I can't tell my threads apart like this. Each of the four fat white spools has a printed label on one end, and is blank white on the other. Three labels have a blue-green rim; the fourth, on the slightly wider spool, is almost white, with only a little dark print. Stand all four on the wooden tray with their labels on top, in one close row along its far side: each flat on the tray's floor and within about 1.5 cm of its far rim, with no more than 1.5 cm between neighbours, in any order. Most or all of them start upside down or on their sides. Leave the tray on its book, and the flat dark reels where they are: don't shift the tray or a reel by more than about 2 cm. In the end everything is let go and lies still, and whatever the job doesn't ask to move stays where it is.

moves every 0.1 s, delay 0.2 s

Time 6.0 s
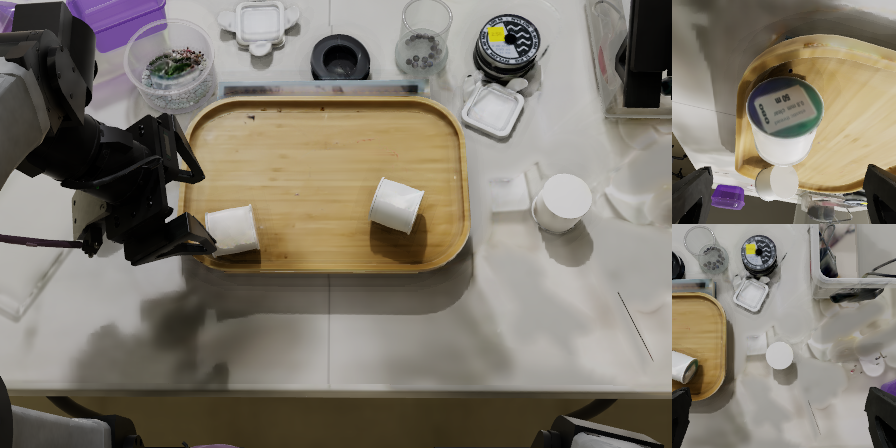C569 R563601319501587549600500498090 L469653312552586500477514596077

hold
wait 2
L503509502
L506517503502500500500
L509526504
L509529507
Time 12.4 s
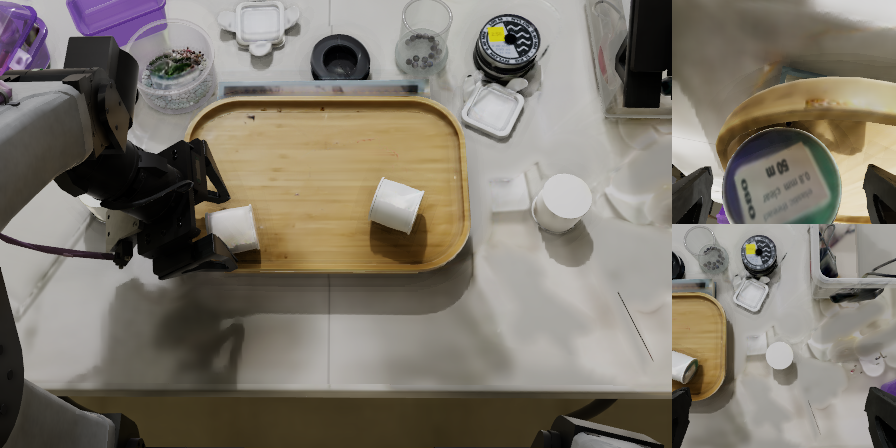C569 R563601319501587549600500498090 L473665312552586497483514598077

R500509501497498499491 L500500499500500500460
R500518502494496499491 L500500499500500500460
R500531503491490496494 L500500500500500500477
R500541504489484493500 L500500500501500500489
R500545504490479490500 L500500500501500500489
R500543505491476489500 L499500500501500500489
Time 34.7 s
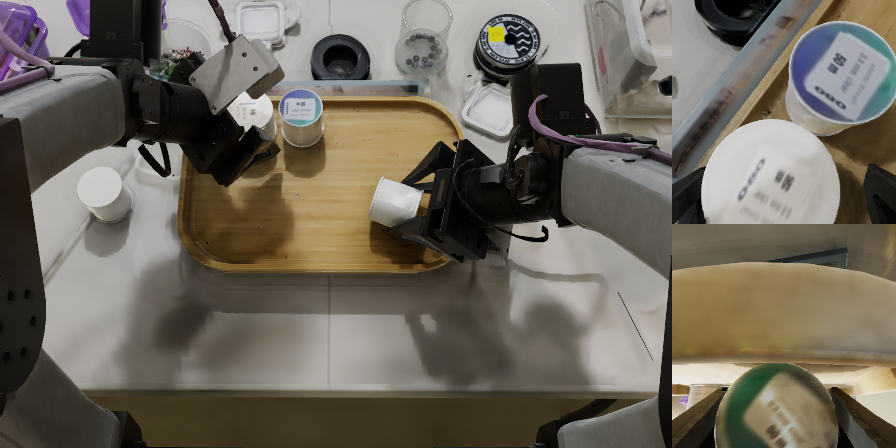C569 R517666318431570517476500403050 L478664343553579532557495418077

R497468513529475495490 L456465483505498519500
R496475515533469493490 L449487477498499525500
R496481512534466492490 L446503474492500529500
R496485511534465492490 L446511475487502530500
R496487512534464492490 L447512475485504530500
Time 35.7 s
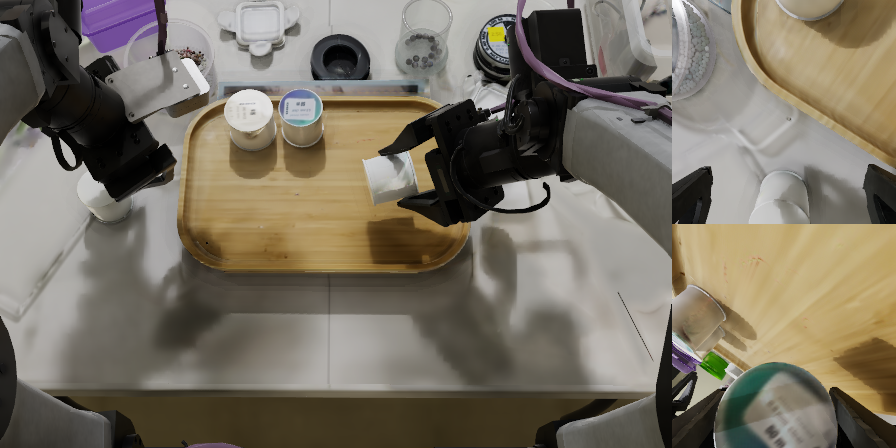C569 R515656325431571514543556429050 L448658332513598516552507415077

R494489515535462495490 L467506482488501511500
R494489514535462495490 L477501486492501508500
R494489514535462495490 L484498491495501506500
R494489513535462496490 L490497495497502505500
R493490514535462496490 L492497496498501504500
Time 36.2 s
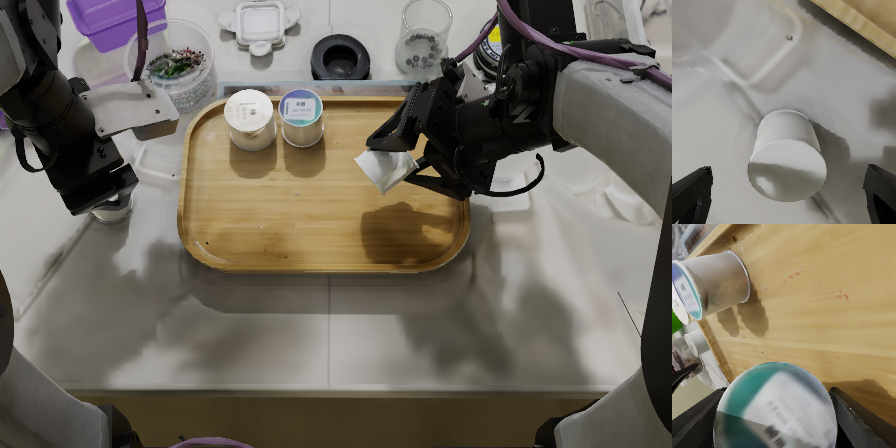C569 R514655330431572510570570485050 L439662327502600502550500414077

R494491513535462497490 L492497496498501504500
R493490514535462497490 L493497496498501503500
R493490513535462498490 L494497497498501503500
R493490514535462498490 L495497498
R492491513535461498490 L497499499
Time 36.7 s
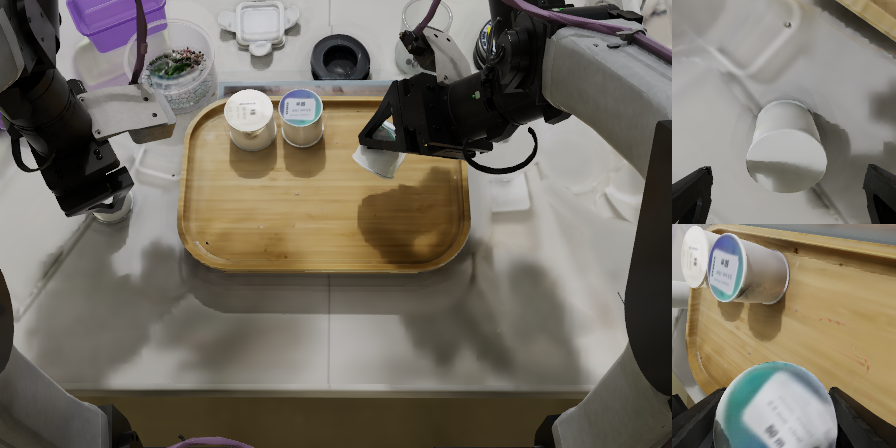C569 R512654334431572508570562536050 L437661326500600501549500413077

R492491513535461499490
R492492513534462499490
R493492512534462500490
R492493511534462500490
R491494511533461501490
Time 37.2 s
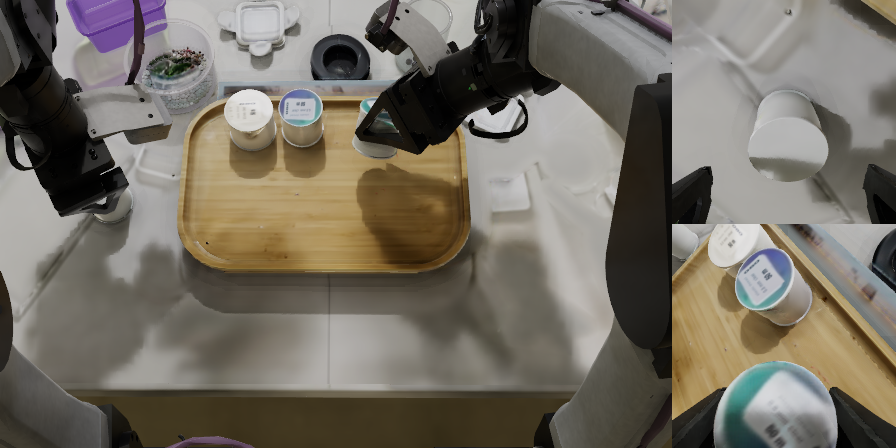C569 R510654340432573505541532585050 L436661326499600500549500413077

R490496511533461501490
R489498511532461502490
R487507507523469502490
R484515505515478503490
R487511502507487503490
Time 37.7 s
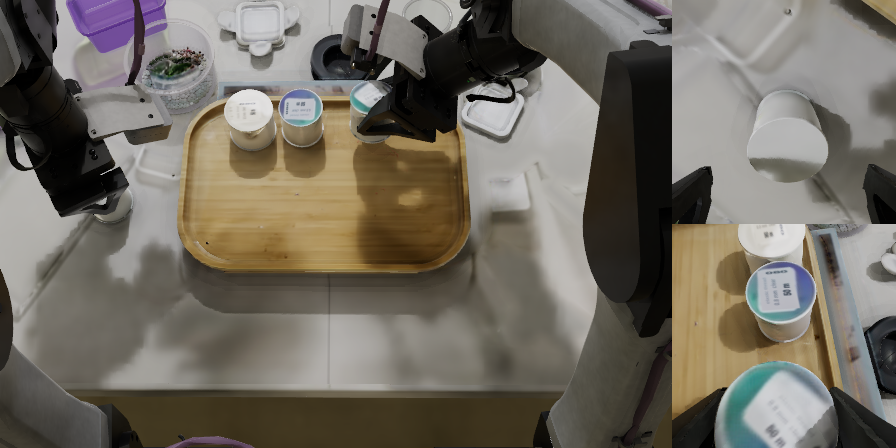C569 R508656344432573502503500600050 L436661326499600499549500413077

R491503502505493504490
R495494504504496504490
R496491504503498504490
R497491503502498504490
R497491503502499504490
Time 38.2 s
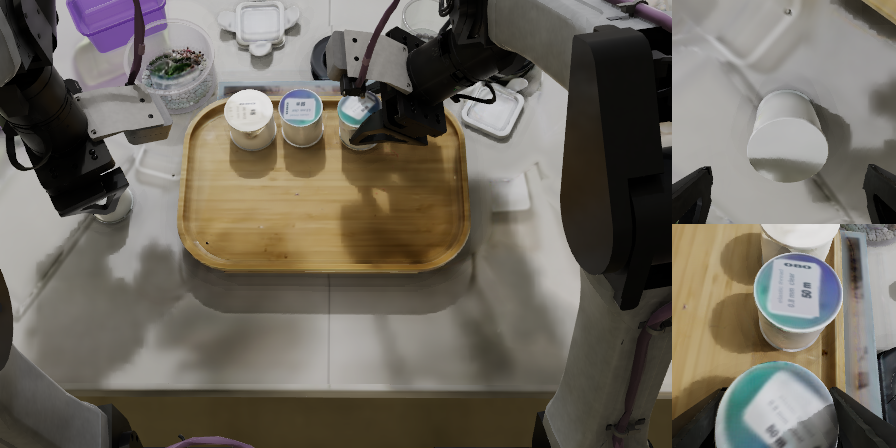C569 R505661344432574498493495600050 L436661326499600499549500413077

R497492503501499504490
R498493502
R498495501
R499498499
R500501498
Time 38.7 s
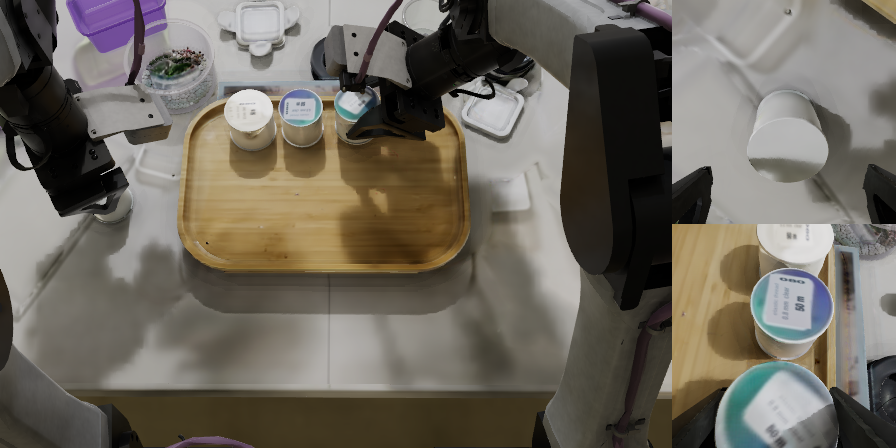C569 R504659345430571499491493599050 L436661326499600499549500413077

R501501498
hold
hold
hold
hold
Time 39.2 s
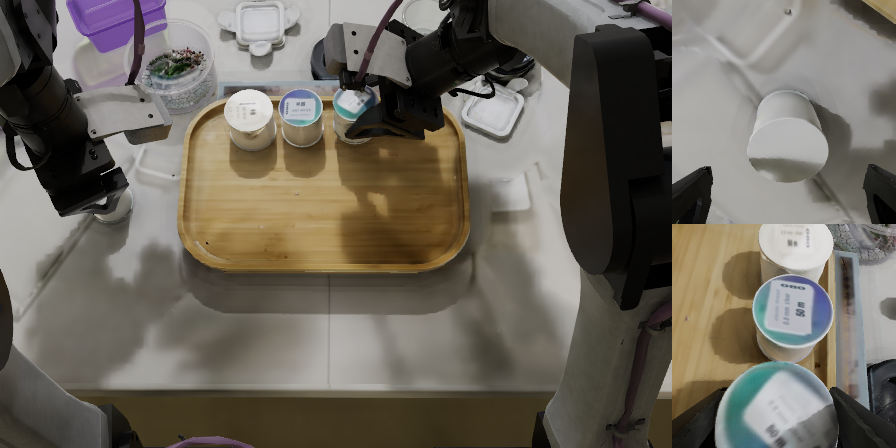C569 R504659345430571498491494599050 L436661326499600499549500413077

R498505502 L500513502501500500500
R496508504499500499490 L500527504502500500500
R496512504498501499490 L500537500
R497513505 L501541495499500499500
R497509503 L501527497
R498505503 L500513501
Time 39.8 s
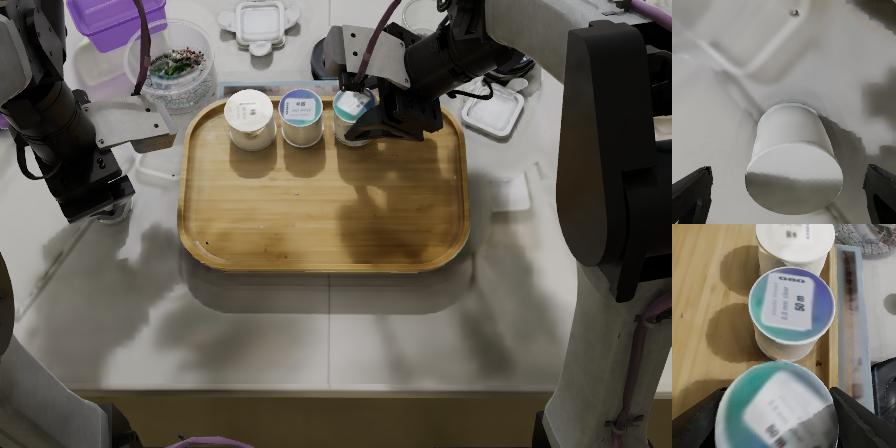C569 R504661345430571497492496600050 L436670326499600499549499413077

R498503502 L500504501
R498503501 L501503498
R498503501 L501503496
R498503501 L502503495
R499503501 L501502495
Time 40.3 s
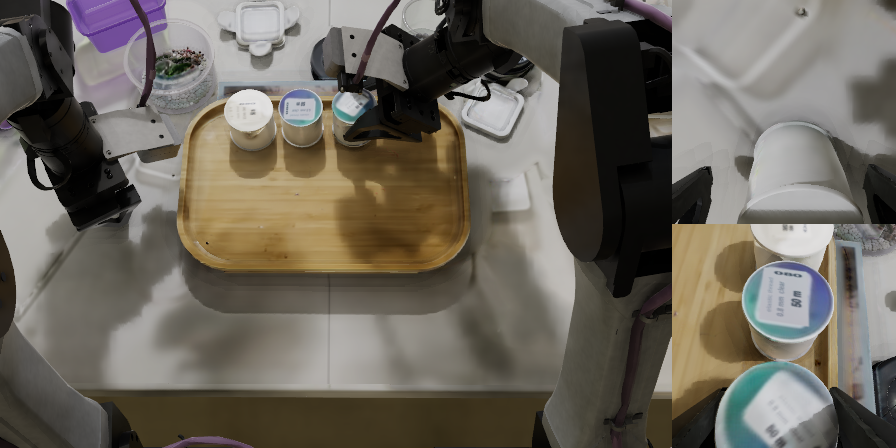C569 R503662346430571498492495600050 L436673327499600501549501413077

R500503500 L501501497
R501503500
R501503499
R501503499
R501503499
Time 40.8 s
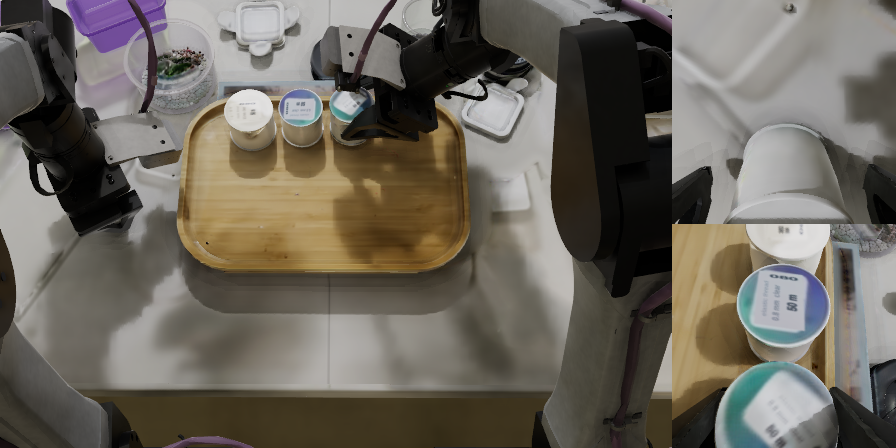C569 R503662346430571498492495600050 L437674326500600500549500413077

R501502498
R501502498
R501501499
hold
hold
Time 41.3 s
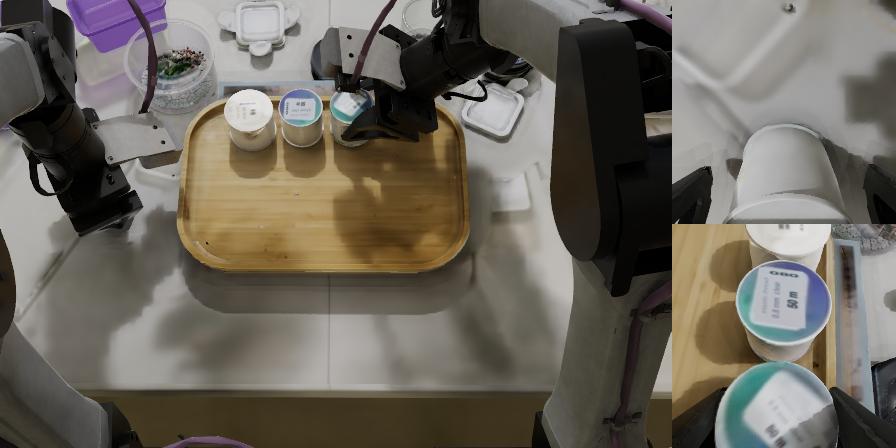C569 R503663346430571498492495600050 L437674326500600500549500413077

hold
R500500500499499500539 L500499500500500500460
R500500500499499500539 L500499500500500500460
R500499500499500500527 L500499500500500500476
R500498501 L500499500500500500488
R500496502 L500499500500500500488
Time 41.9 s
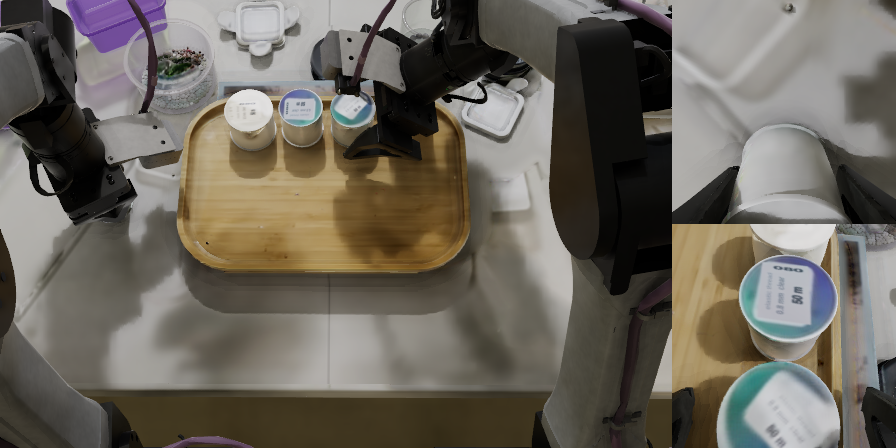C569 R503664345430572496492498600088 L437674326500600500549500413048

R500496503 L500499500500500500488
R500496502
R500497502
hold
R505485499
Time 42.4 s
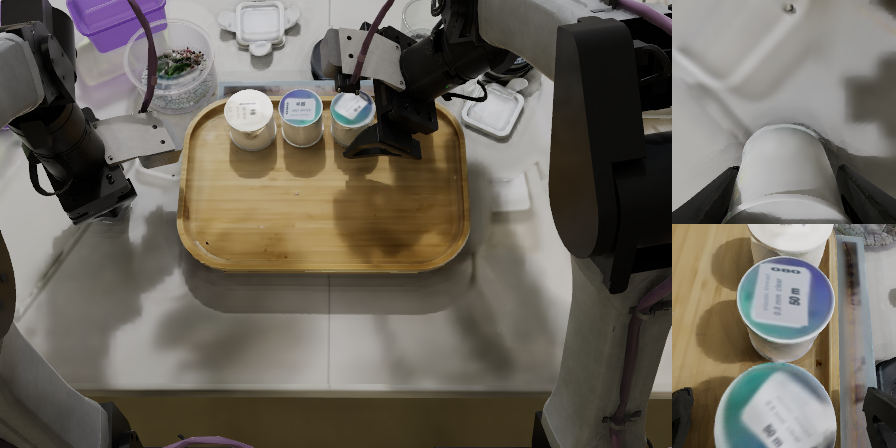C569 R503663346430572497492497600088 L437674326500600500549500413048

R510472498499500500500
R510462500497511504500 L503484504506499500490
R509455502496522509500 L506468507511497499490
R507458499492530514500 L515459509522493495490
R503464500489533517500 L523460509530489491490
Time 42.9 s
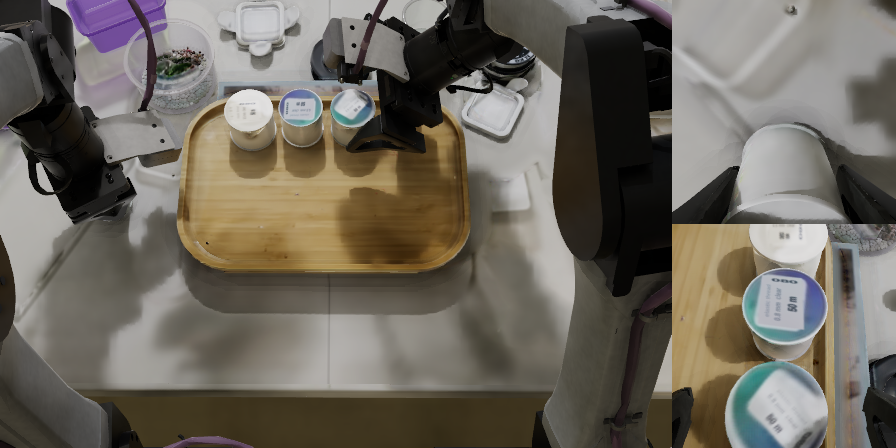C569 R505657345430571499499500600088 L437670327499600504549504413048

R499472503485532521500 L529469507533487486490
R498475504483532523500 L530473514535486482490
R499472505482530525500 L532472522538488478490
R499468505483529527500 L533468526539489475490
R498464505482526528500 L536463526539492472490
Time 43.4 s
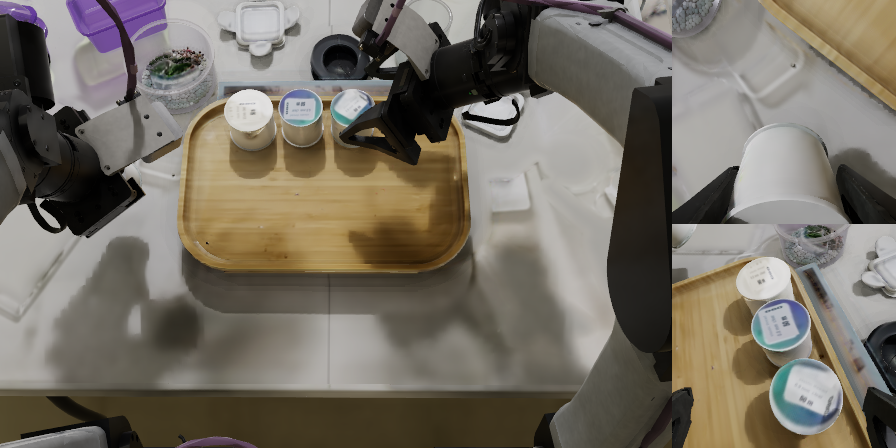C569 R506649341419557516538528588088 L446657324511589545565527429048

R498464504481523529500 L539458527539496469490
R498464503480520530500 L542454526537500466490
R499464501479518531500 L545450524535504464490
R499463499477514531500 L548444521532510462490
R499461499477511531500 L550440518529515461490
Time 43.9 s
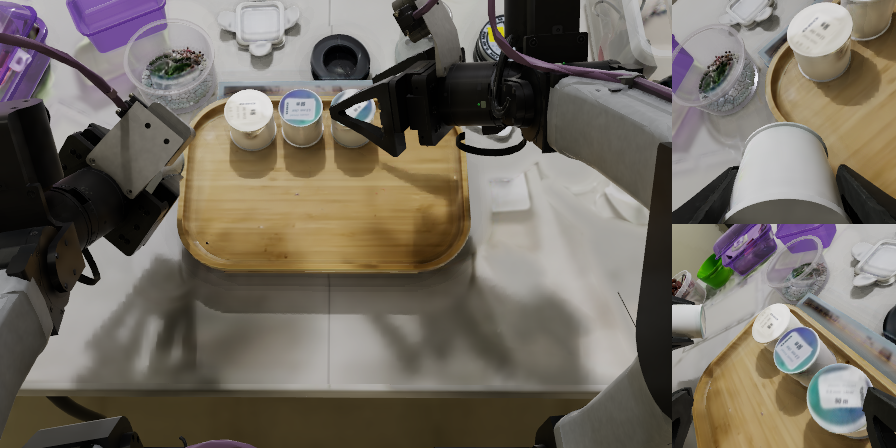C569 R506644340412539526546562564088 L459650327532561572578525443048

R498460498477507530500 L551438515525520462490
R498460495476504529500 L553439511521525463490
R498461493475501527500 L554442508517529467490
R498463492474498526500 L553444504515532471490
R497466490474495523500 L547447503515528479490
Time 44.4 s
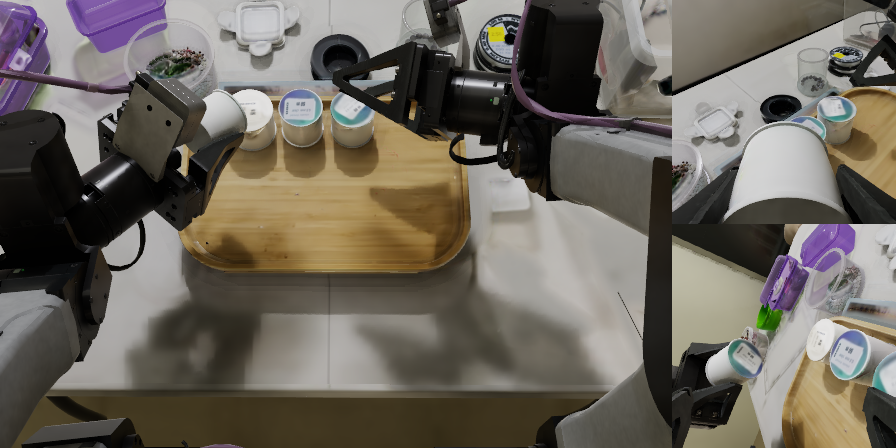C569 R504636338405518527525592529088 L477637332566524571573501431048

R496471489473492521500 L540447505516523487490
R490473489481493514500 L526455503515514492490
R484474488490495509500 L514469502512507496490
R476477489498497505500 L505484502507503497490
R470479490503499503500 L503490503505501498490
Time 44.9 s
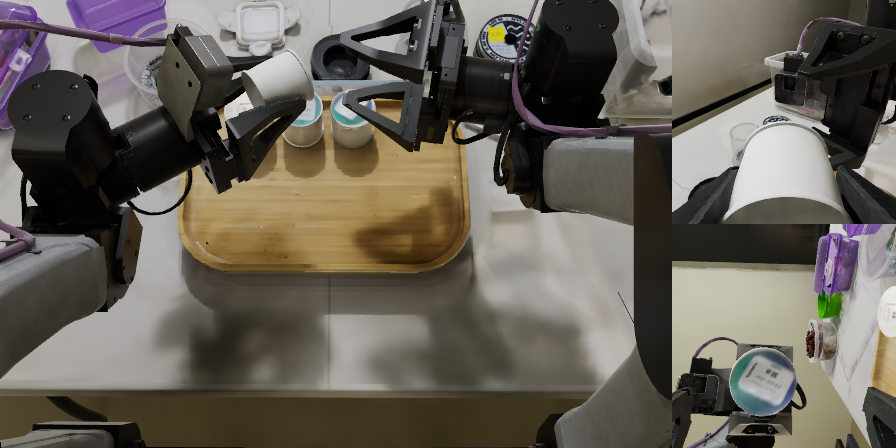C569 R502628336402503518502600497088 L491625333585504553553497415048

R470481493506501502500 L503491503505501499490
R472482497507503502500 L502492504505501499490
R484484501507504502500 L502493504505500499490
R493484504508505502500 L501493503504500499490
R500484506508505502500 L501494501503500500490
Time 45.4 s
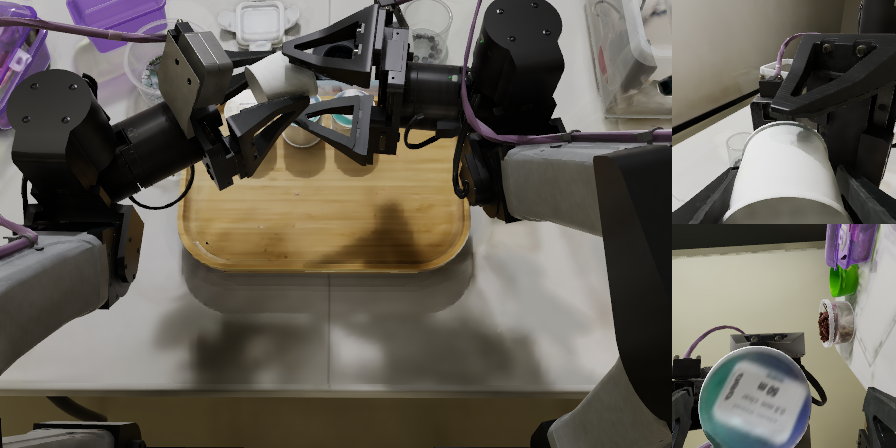C569 R489627331401503511502600493088 L491624333586502551551498414048

R501484505509504502500 L500496501
R502484505509504502500 L500498501
R502484504508504502500
R502484503508503502500
R501487502506502502500
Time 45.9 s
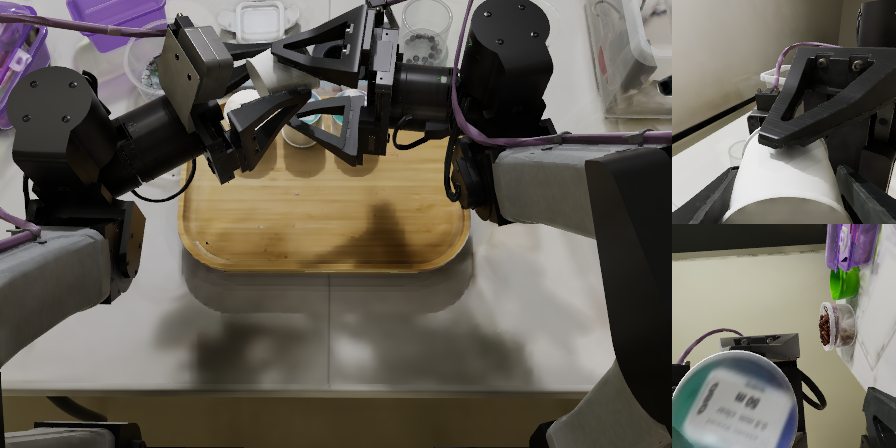C569 R489626332401502513501600494088 L492622333586501551551499414048

R501493501504501501500
hold
hold
hold
hold
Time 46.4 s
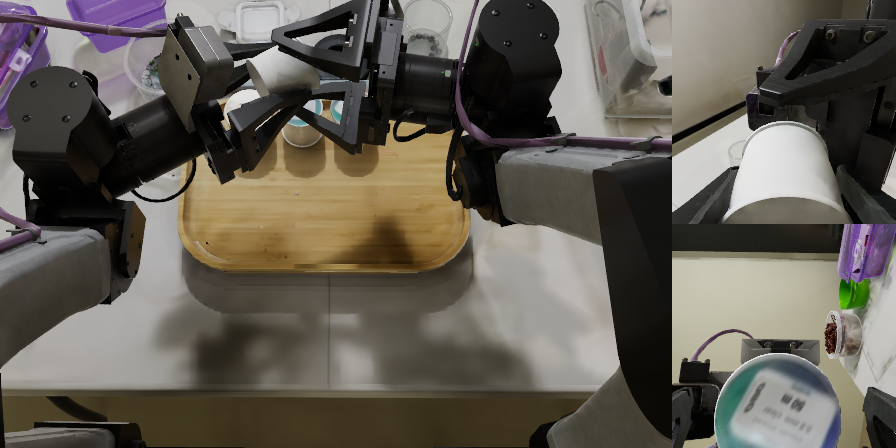C569 R489622333401500515500600500088 L492622333586501551551499414048

R501501502499500500460
R501501504499500500460
R501501503499499500465
R501501503499499500486
R501502503499499500488 L500502500
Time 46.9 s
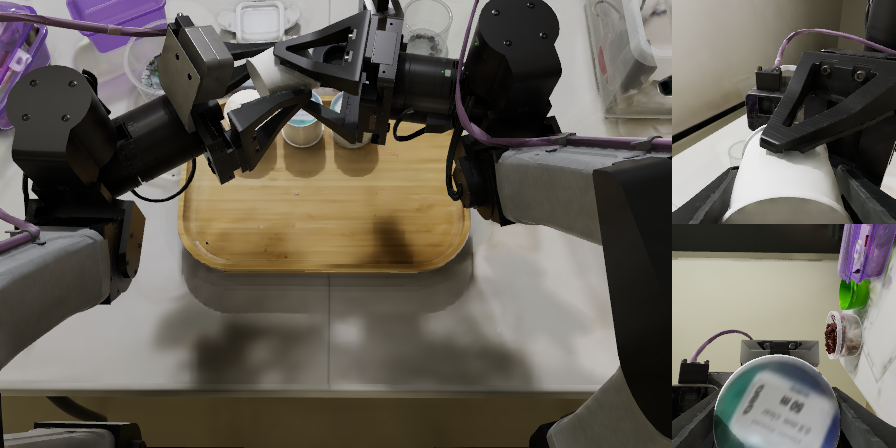C569 R489622333401500515500600501048 L492622333586501551551500414048

R501502503498500500488 L500503499
R501502503498500500488 L500503499
R501503503 L500503499
R501503503 L500503499
R501503503 L500503499
R501503502 L500503499
R501502501 L500503499
R501502501 L500503499
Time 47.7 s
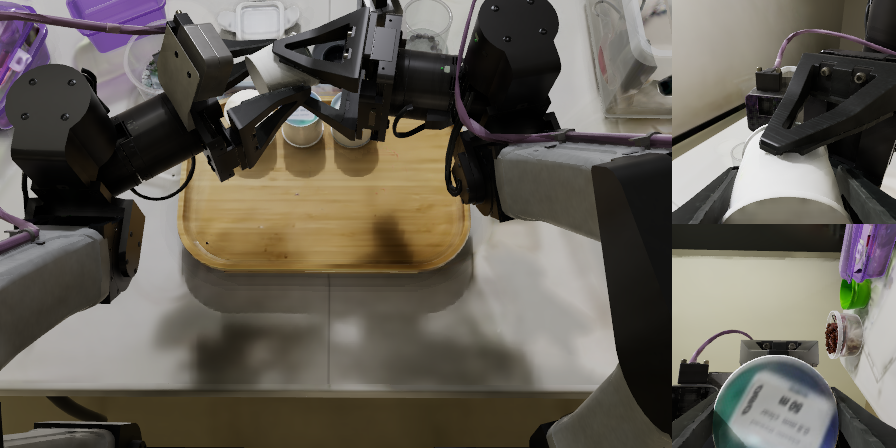C569 R489622333401499514500600501048 L491622334586501552552500414048

R501502501 L500503499
R501502501 L500502499
R501502501 L500502499
R501502501 L500502499
R501501501
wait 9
L501500499501501500529
L501500499501501500529
L500500500501500500520
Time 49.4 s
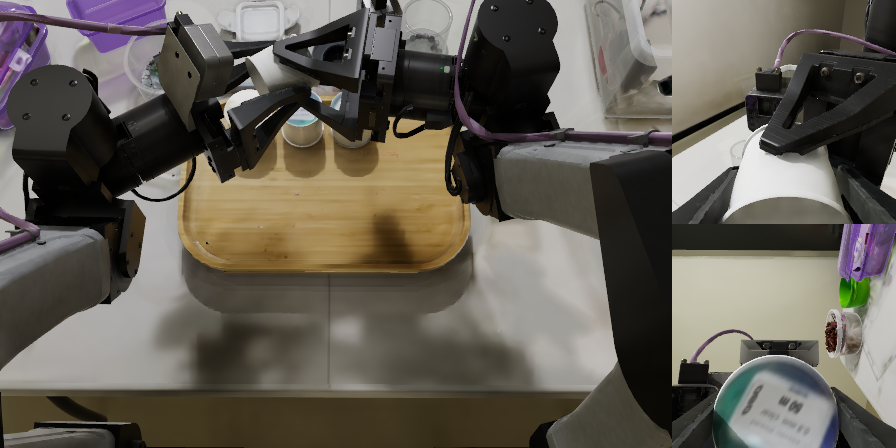C569 R489623333401500514499600498048 L492622333586501551551499414055

R494500495503498500490 L498496504
R494500494503497499490 L498495505501497500500
R495500495503497499490 L498496505501497500500
R495500495503498500490 L491497499
R496499496502498500490 L484497493500499500500
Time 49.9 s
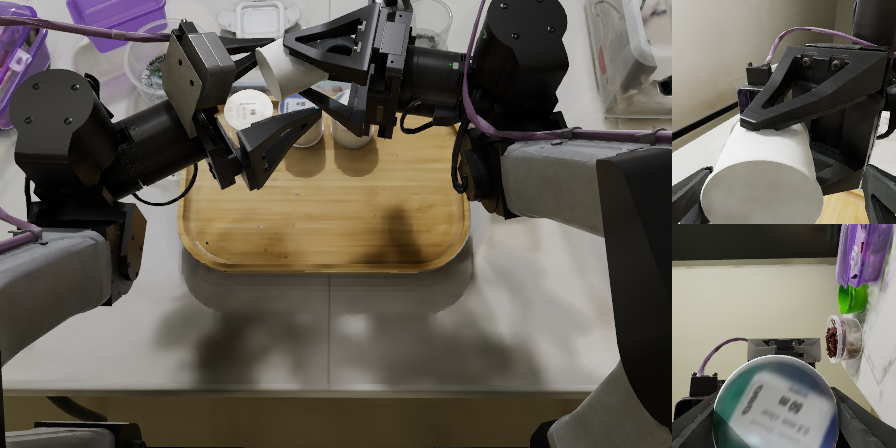C569 R490623335401500517500600497048 L492623332587501549549499413075

R511495500 L477500491498496502500
R526491503503499499490 L474504490496493504500
R534494508512506494490 L478505491494490507500
R538497511522513489490 L481508492492489508500
R531504508529515483490 L481511495490486510500
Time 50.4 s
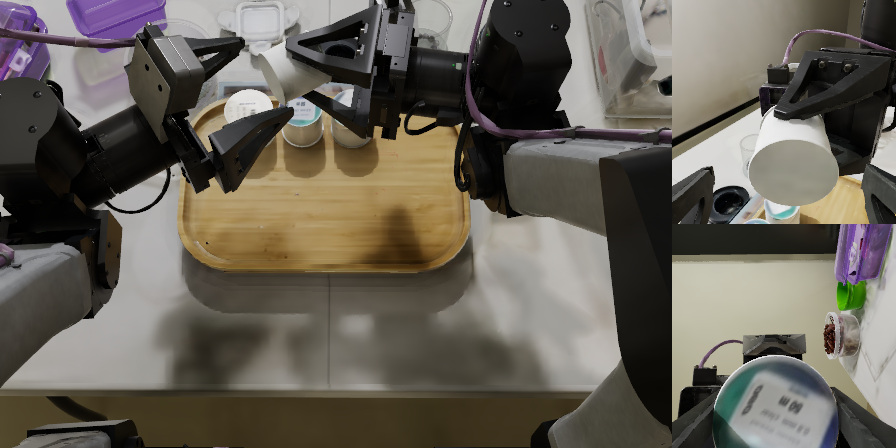C569 R496622337402502519502600503048 L484620330583503556556504417075

R527515507531515478490 L477514498488483511500
R526528507528514474490 L473513501487479513500
R527535507526513470490 L469508503488477514500
R528536506525510467490 L471504503491480512500
R528534504525506465490 L473503502492484510500
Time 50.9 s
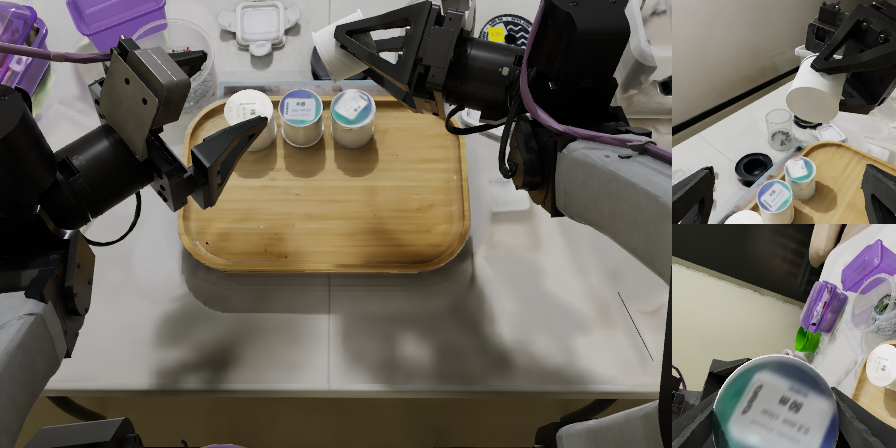C569 R505624340408514537527589535048 L477620328570516569569507428075

R527532504524502463490 L480506501493489506500
R526528505524498461490 L488504501495494504500
R524525504523493461490 L493502500497496502500
R524525503520490461490 L495498500498498501500
R523527501517485461490 L496495501
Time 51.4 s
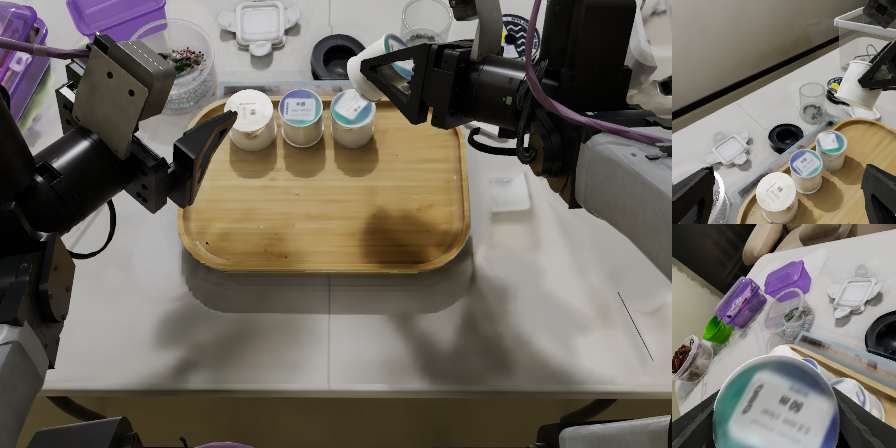C569 R513635343420539547560555557048 L471622328560527576577509437075

R522532499513482461490 L496494501
R519537497509478463490 L497494501
R518540493506476464490 L498497500
R512543495502475469490
R507544497499475474490
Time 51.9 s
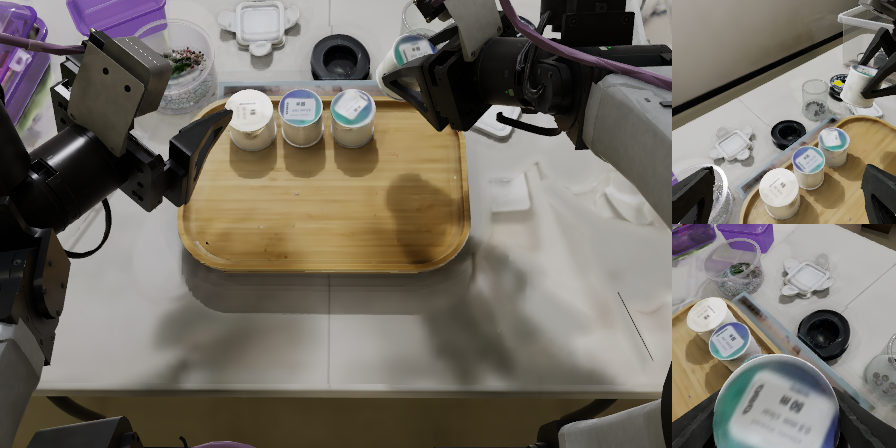C569 R519642347434562543561510579048 L470621329558527576578509438075

R502546494496482483490
R497547486494489490490
R497533484494494496490
R498521486495498498490
R500511491496499500490
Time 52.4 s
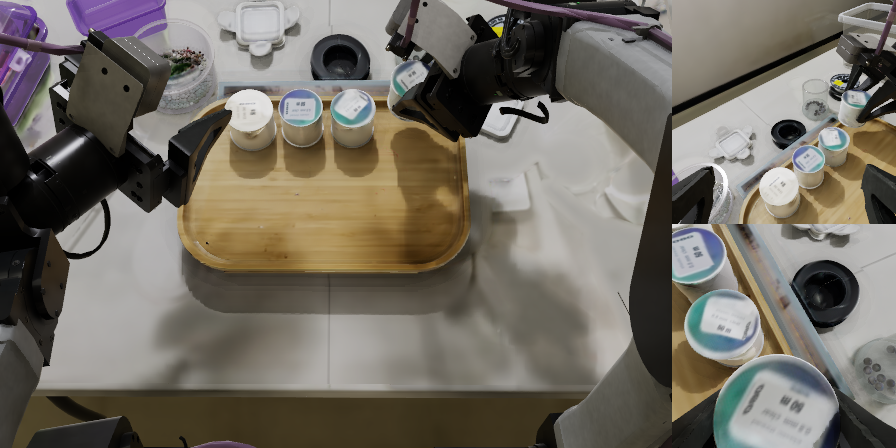C569 R520656347443576530544497590048 L470621328558528576578509438075

R500508492496500501490
R500508491495500501490
R500508491495501501490
R500508491495501501490
R499507492496501501490
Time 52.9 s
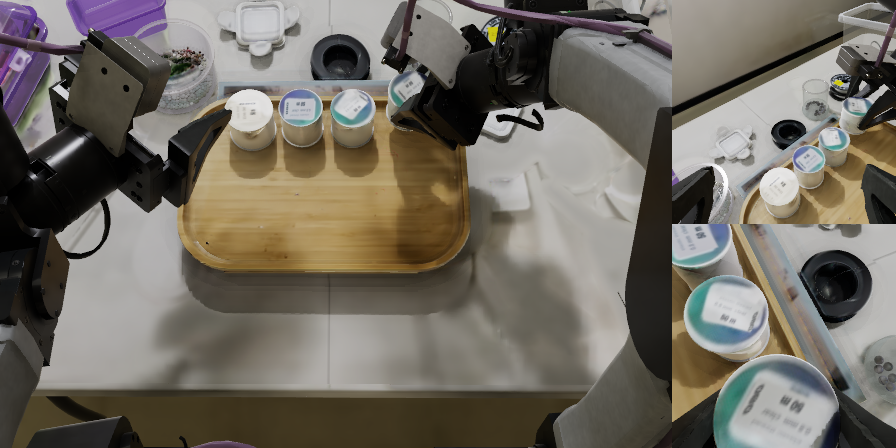C569 R520657347444577530543496590048 L470621328558528576578509438075

R499504495497500501490
R499502497
R499500498
hold
hold
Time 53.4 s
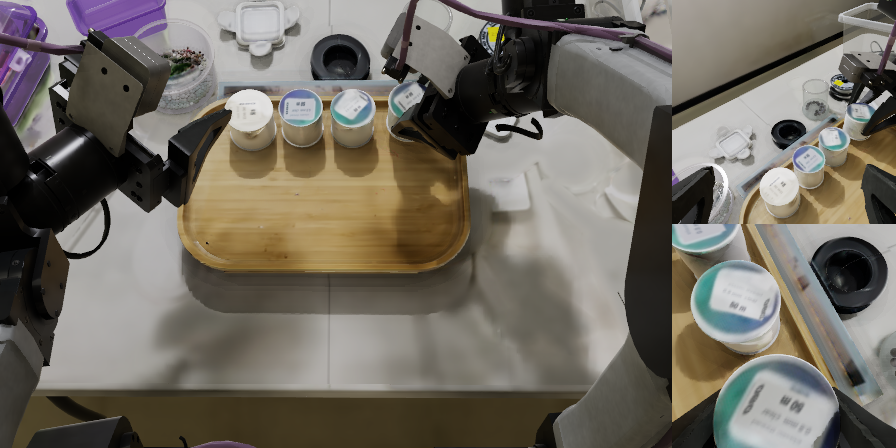C569 R520660345444578527543499590048 L470621328558528576578509438075

R499498500
R499498501
R499498501
R500498502
R500499502
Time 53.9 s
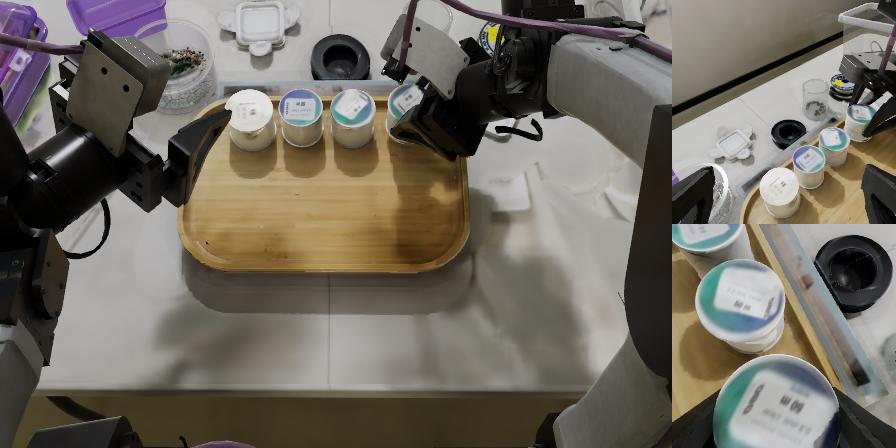C569 R520660345443578527543500590048 L470621328558528576578509438075

R500499502
R500499502
R500499502
R500499502
R500499502
R500499502
R500499502
R500499501
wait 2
R498503502
R496506504
R496510504
R496512503
R497508502
R498505500
R498504498
